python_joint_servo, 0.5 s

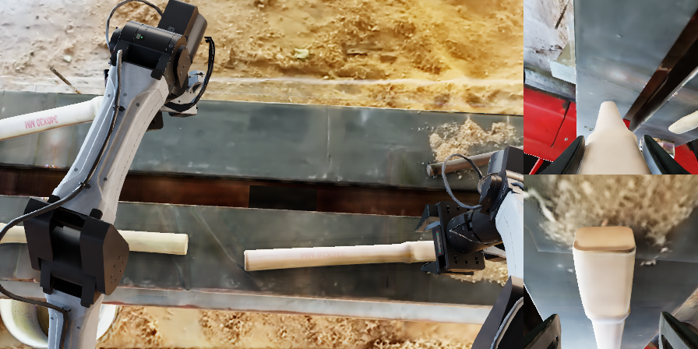R joints -15 106 66 -59 -20 67, 289 -265 44, -5 38 -93, -99 -11 1, 61. L joints -15 132 131 -90 -34 59, 451 228 168, 14 54 -83, -94 -19 -28, 36. Camera 57 -16 1065, 32 2 -95, 6 -100 0
right.servo_j([-0.257, 1.851, 1.156, -1.035, -0.356, 1.172])
right.gripper.move(0.061)
left.servo_j([-0.263, 2.307, 2.292, -1.563, -0.595, 1.028])
left.gripper.move(0.036)

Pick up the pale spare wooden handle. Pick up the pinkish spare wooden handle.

right.servo_j([-0.268, 1.908, 1.107, -0.928, -0.355, 1.170])
right.gripper.move(0.051)
left.gripper.move(0.033)
